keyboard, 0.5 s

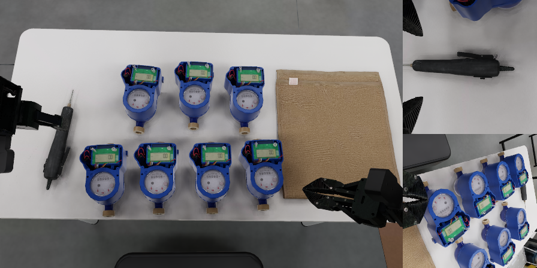R 263 769 133, -64 71 29, 40 -1 92, 0. L -371 837 303, 1 99 16, -100 0 6, 88. Camera 958, 3 94 33, 100 -3 0

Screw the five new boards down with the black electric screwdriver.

L> d1 r5 z5
